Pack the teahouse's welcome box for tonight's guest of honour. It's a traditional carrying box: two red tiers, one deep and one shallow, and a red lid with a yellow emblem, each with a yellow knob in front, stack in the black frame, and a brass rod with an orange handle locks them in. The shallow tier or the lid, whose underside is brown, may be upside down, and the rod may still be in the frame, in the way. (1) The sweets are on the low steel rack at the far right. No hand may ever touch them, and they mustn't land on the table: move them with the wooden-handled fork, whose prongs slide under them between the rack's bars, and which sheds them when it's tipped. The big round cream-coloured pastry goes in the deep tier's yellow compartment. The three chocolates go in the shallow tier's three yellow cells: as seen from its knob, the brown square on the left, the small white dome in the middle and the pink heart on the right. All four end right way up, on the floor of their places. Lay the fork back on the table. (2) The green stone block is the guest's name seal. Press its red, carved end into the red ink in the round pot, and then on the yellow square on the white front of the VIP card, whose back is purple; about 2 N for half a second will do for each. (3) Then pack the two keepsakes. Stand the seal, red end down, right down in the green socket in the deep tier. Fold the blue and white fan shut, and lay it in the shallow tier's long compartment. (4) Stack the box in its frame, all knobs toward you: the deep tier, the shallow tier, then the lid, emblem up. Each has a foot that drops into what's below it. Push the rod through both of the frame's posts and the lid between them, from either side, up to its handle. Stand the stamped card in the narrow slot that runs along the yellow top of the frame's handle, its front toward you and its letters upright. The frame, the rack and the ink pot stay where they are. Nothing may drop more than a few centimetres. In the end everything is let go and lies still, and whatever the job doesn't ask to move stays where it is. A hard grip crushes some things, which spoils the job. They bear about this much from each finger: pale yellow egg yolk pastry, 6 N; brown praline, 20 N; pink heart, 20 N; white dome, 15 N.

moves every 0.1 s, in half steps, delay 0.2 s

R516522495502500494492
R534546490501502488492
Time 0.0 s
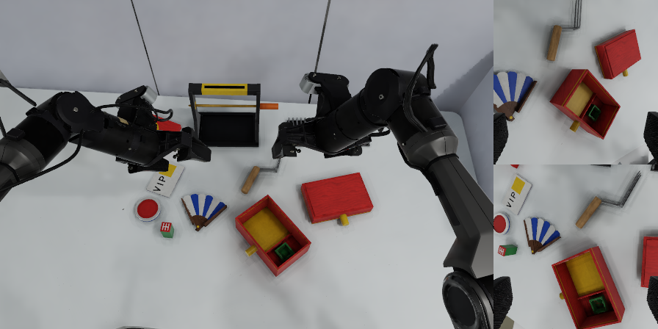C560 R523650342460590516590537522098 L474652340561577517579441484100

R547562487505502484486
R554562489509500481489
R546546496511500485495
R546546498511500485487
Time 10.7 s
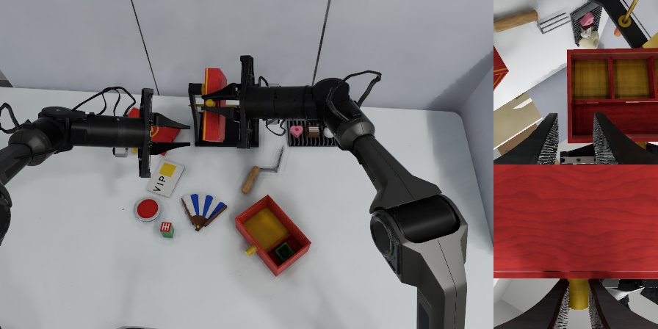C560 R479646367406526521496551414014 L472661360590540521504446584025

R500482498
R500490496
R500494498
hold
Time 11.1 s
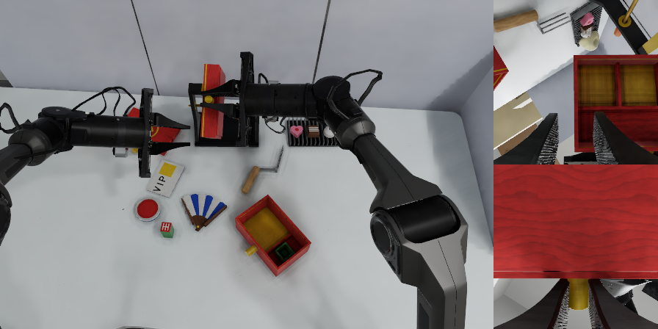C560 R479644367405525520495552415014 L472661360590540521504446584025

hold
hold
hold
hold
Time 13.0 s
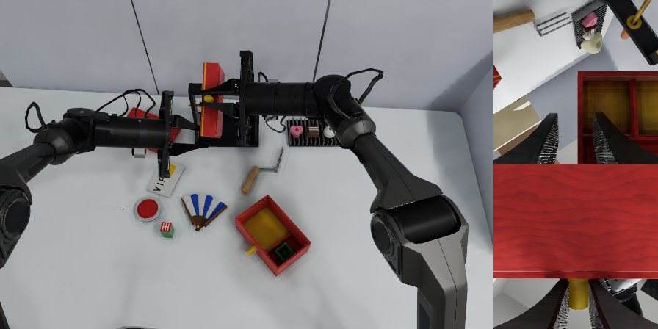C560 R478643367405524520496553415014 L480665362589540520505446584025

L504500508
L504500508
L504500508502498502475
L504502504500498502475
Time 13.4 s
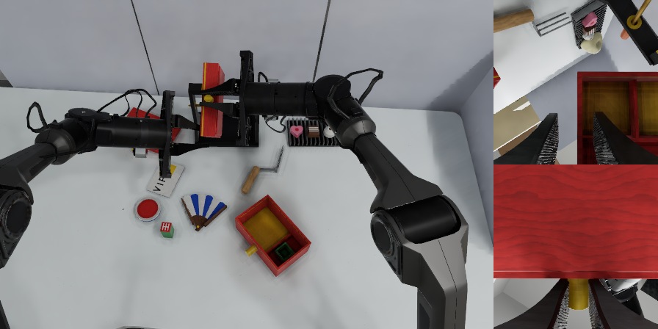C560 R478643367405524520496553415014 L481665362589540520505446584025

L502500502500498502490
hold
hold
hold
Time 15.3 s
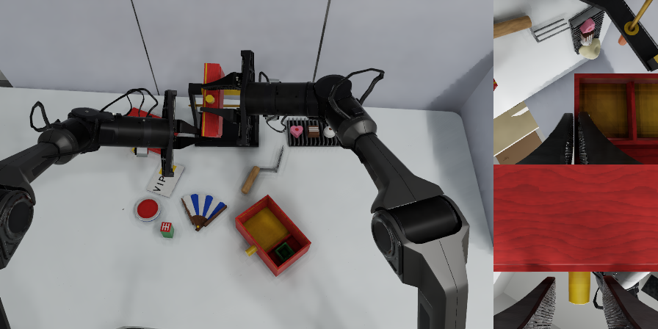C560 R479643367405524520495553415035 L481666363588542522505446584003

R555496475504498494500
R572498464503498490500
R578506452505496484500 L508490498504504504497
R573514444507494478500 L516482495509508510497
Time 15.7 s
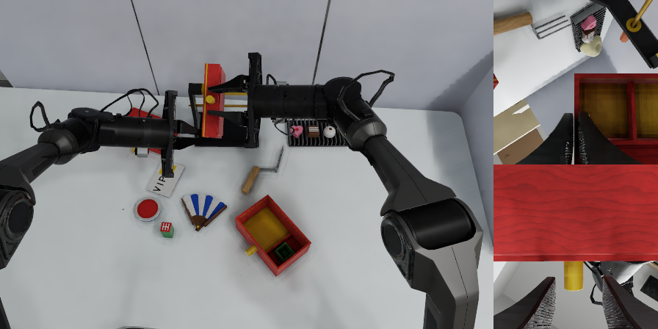C560 R485641364406526521496553415035 L481666362589541521505446584004

R565518446507492478500 L518476495511508513497
R563522445507492474500 L526474493515510515497
R565526442507492472500 L528478493517510519497
R569530438506492470500 L528482495517510521497
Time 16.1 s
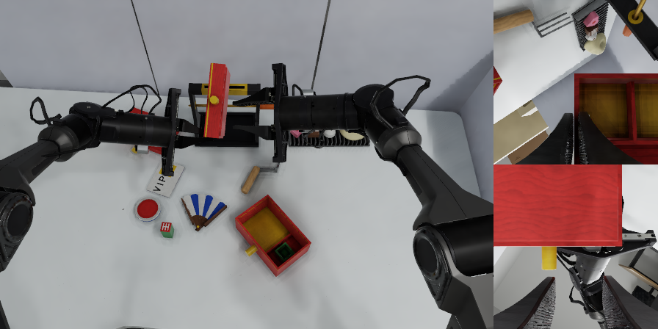C560 R497643354409537519505556417035 L484663360587546518514442580004

R552524455505494478500 L520488501513506515497
R554524457505492478500 L522492501513506515497
R560526453505492474500 L524494501515506519497
R571530444504492470500 L530492498519508521497
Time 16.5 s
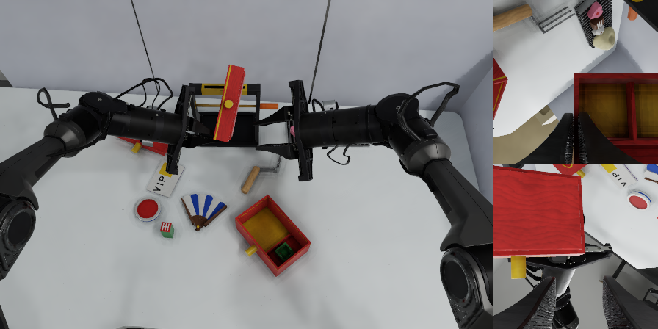C560 R506645345414547518514557419035 L488661359583553515525439575003

R556526459503494476500 L522492501515506517497
R558526459505492476500 L522494501515506517497
R564528455505492472500 L524496503517506517497
R573530448504492468500 L530498502519508521497
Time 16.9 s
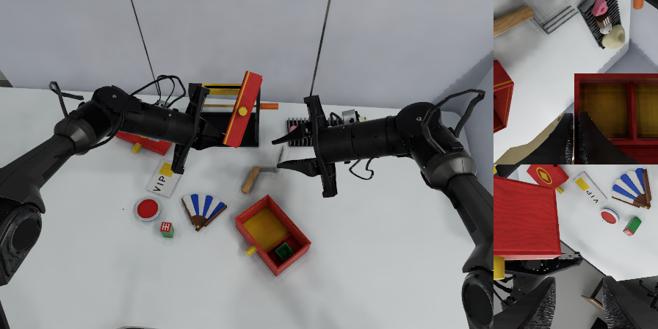C560 R514647339419556517523557421035 L491661357579559514535437569003

R558524461503494476500 L524496505517504515497
R560524461503492474500 L524498505517504515497
R568528456505492472500 L524500505519506517497
R577530450504492468500 L530498504521508521497
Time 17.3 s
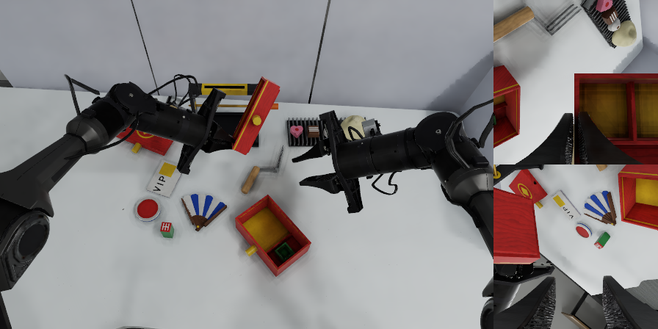C560 R524650331428568516534555424035 L496661355573567513547436561003

R560526463503494474500 L524498505517504515497
R562526463503492474500 L524504505517504515497
R570526460505492472500 L526508507519506517497
R580530452504492468500 L530508506521508519497
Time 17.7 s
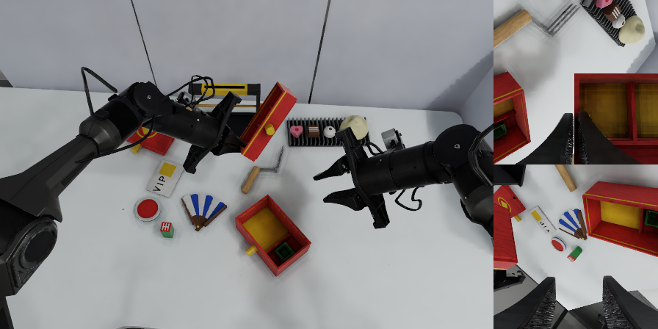C560 R534653325438576517544552427035 L499662353567573514557437552003

R560524465503494474500 L524508509517504513497
R562524465501492474500 L526510507517504515497
R570524462503492472500 L528512507519506517497
R584528456504492466500 L534514506521508519497
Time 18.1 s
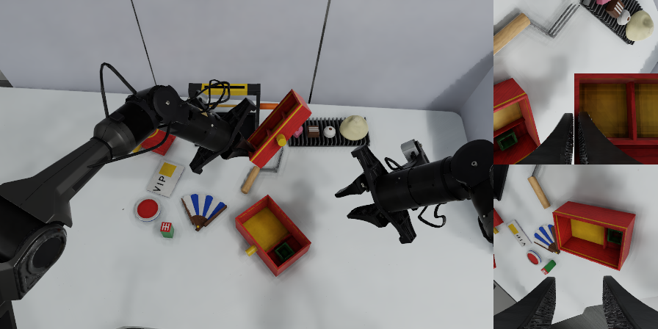C560 R543655319447583517552548429035 L503662352562577516565438544003

R588530455504492464500 L538516504521510521497
R590530457504492464500 L538516504523510521497
R590528459504492464500 L538518504523510521497
R590528459504492464500 L538520502521512521497
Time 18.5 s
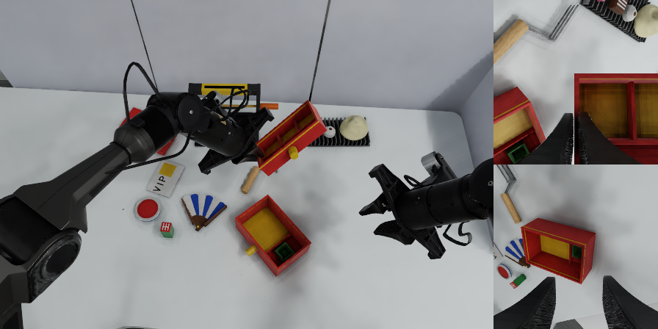C560 R556659311463591518563540434035 L508665351552583519577445531003

R592526463504492462500 L538520502521512521497
R592526467506492462500 L536520500521512521497
R594524469506492462500 L538522498521512521497
R595524471506492462500 L540526498523512521497
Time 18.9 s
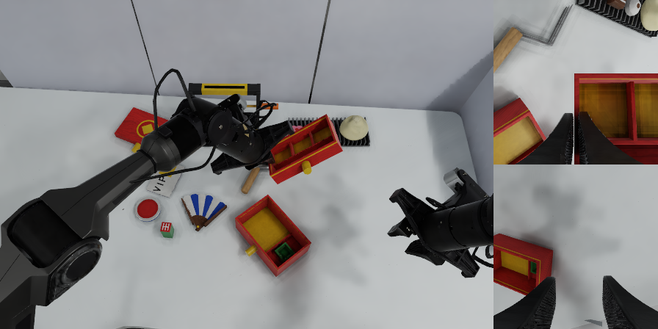C560 R569662305479596520572529438035 L513669350543587524586453518003

R593522473506492464500 L538524498521512519497
R593522475506492462500 L540528498521512521497
R597522477506490460500 L540528496523514521497
R589520481504492464500 L538526498521512519497
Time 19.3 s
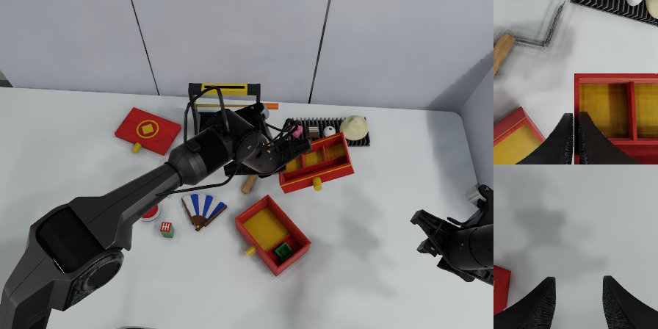C560 R582666300495597524579518441035 L519673348533590529593463506003

R587518487504492464500 L544534496523514523497
R588516489504492464500 L550542493527516527497
R574514494504492470500 L554552491530520530497
R560510499503494476500 L554558489530520530497
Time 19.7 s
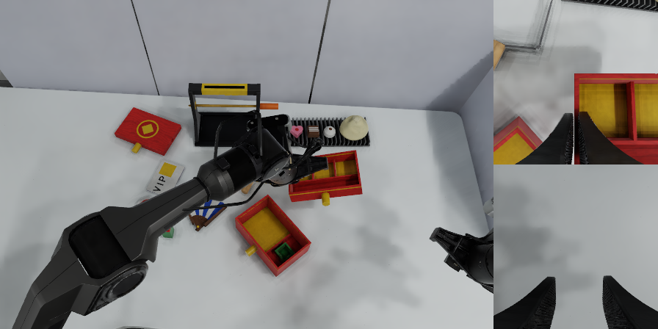C560 R595669298511596527583506445035 L525680346523590537597478493003

R538506502501496486500 L548556491527518527497
R524504501499498490500 L540552496523516521497
R516504499498498494500 L528532501517510513497
R514504497 L522522503512508507497
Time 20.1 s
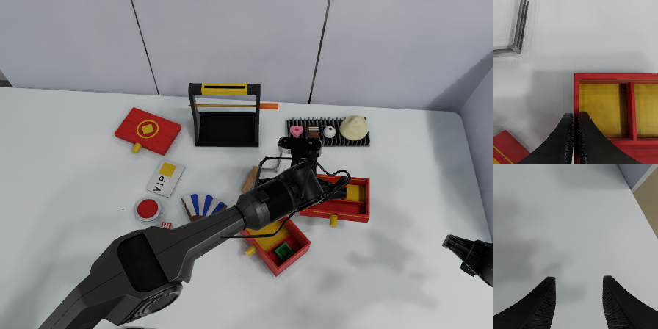C560 R599669298517594529584502446035 L531689344513588545598495482004

R512504497 L520516505512506505497
R512504497 L518516505510504501497
R510504499 L514520503506502500497
R508504500 L512520503
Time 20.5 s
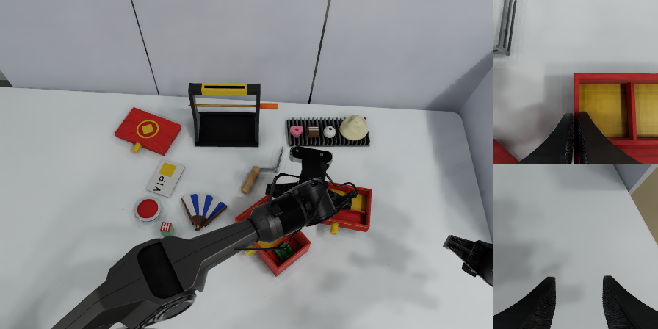C560 R600669298518594529585501447035 L532693344510587549598501479004

R504502500 L512518505504502496497
L512516505506502494497
L512516507506502494497
L512516507506500494497
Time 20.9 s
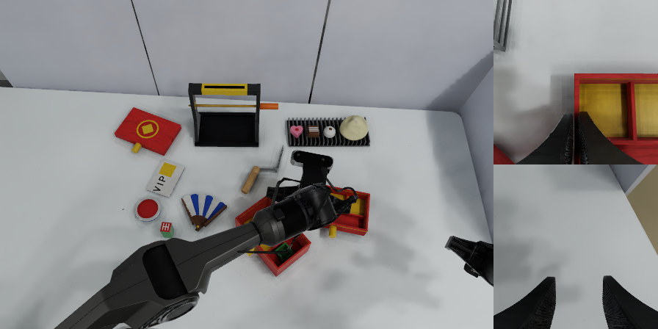C560 R601670298518594528585499447035 L532696343509587548598502479004

L515506509506500494497
L514508507506500494497
L512510507504502496497
L514506507504502494497
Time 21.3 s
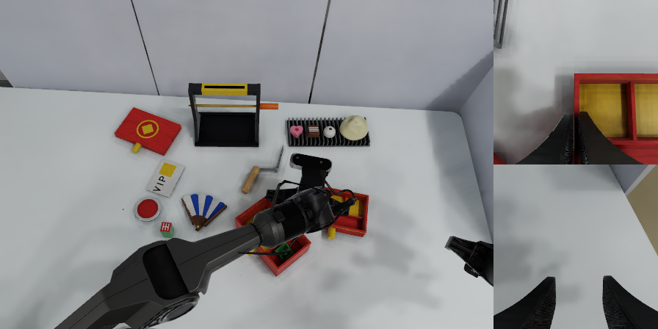C560 R601670298518594528585499447035 L532698343509587549598502479004

L512504507504502494497
L512502507504502494497
L512502507504502496497
L512502505504502496497
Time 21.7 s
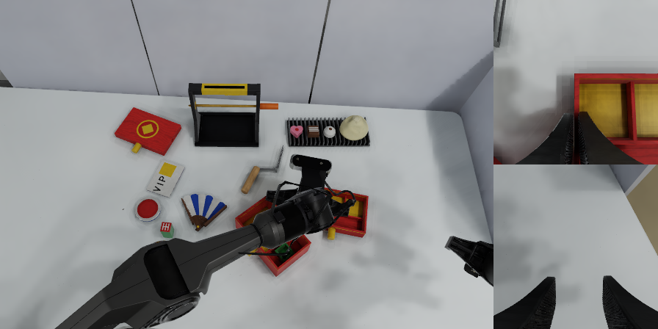C560 R601670298518594528585499447035 L532699344509587549598501479004

L510500505504502496497
L510500505
L506500504
L502502504
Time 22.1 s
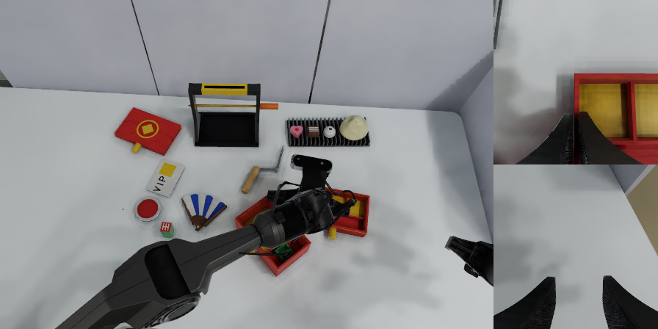C560 R601670298518594528585499447035 L533699344511586550598500478004

L502500502
hold
hold
hold
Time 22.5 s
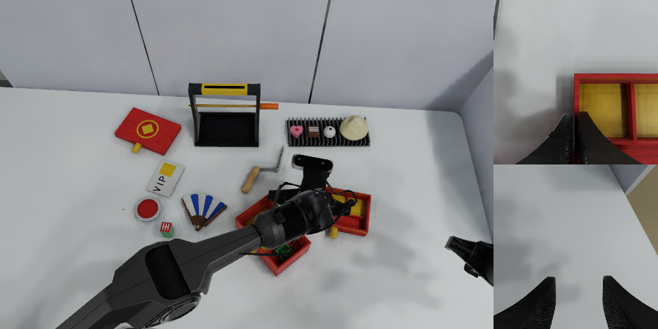C560 R601670298518594528585499447035 L533699344511586550598500478003

L500500500500500500522
L500500500500500500522
L500500500500500500515
hold
hold
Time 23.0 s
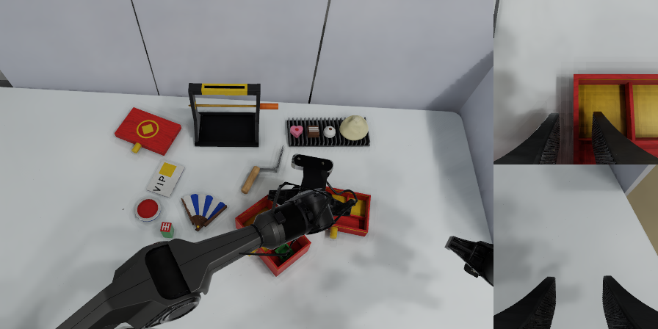C560 R601670298518594528585499447035 L534699344512586550598500478025

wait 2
L499486490
L499470482
L488460493
L478454505502502500500
L466464530504502498500
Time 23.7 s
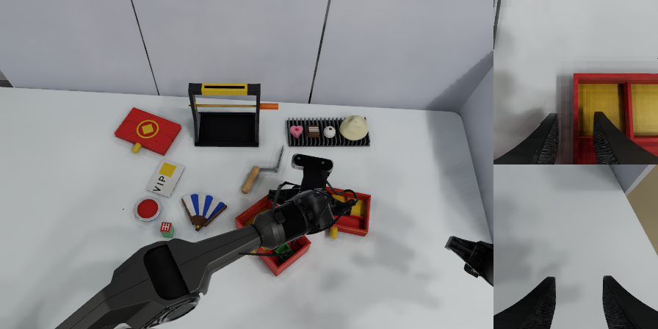C560 R601670298518594528585499447035 L533695344512585550598499478025

L457474550506504496500
L452486571506504496500
L454494575506506496500
L459498564506506496500
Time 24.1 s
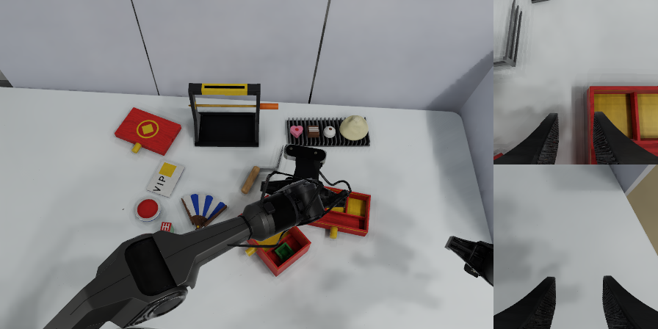C560 R601670298518594528585499447035 L527692351515584552597497477025

L474498541504506496500
L484498529502504496500
L489498523
L487498523502504498500
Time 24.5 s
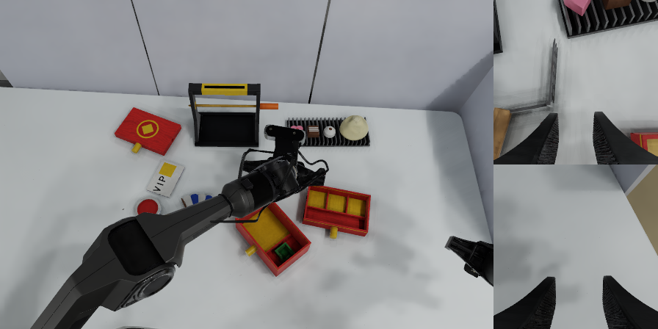C560 R601670298518594528585499447035 L522693360517582554597496476025

L487500521
L487502519
L489502513500502498500
L491504511
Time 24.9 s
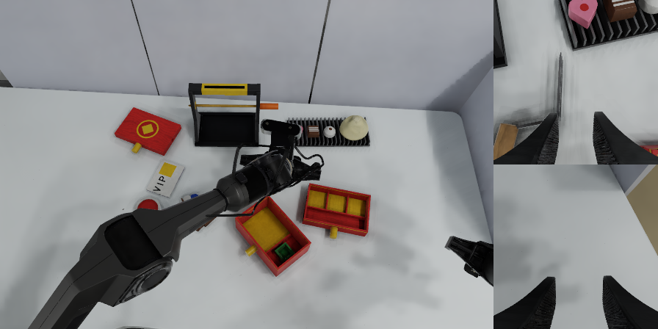C560 R601670298518594528585499447035 L520692364518581555597496475025

L491504511
L491502513500504498500
L493502510
L496502504
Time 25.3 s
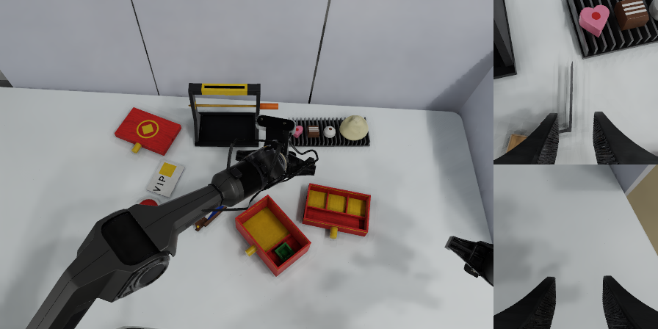C560 R601670298518594528585499447035 L518693366519581555597495475025

hold
hold
L500502496
hold
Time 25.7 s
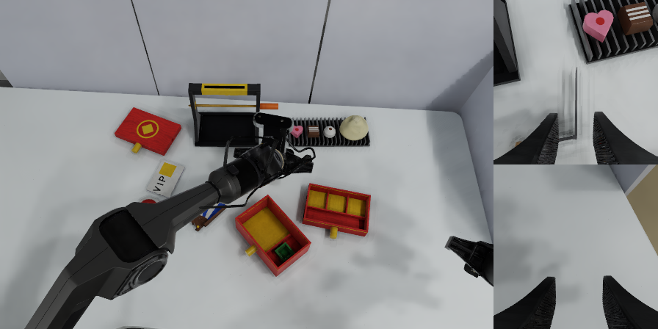C560 R601670298518594528585499447035 L518693367520581555596494474025

hold
L498496500
L500496502
L500496502
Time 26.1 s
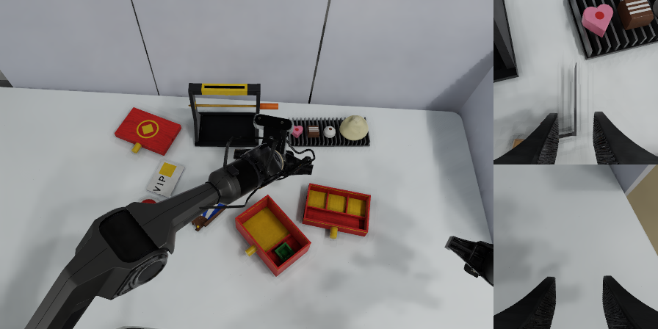C560 R601670298518594528585499447035 L518694366520581555596494473025

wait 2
L502512506
L505524514
L507538518
L507554520
L505554516
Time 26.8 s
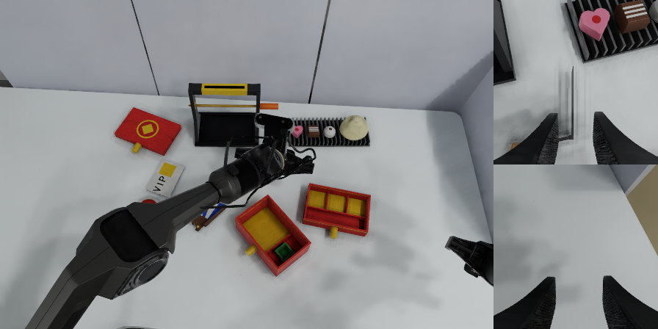C560 R601670298518594528585499447035 L519694368521581555596494473025

L503548512
L502532508
L502522506
L502516504
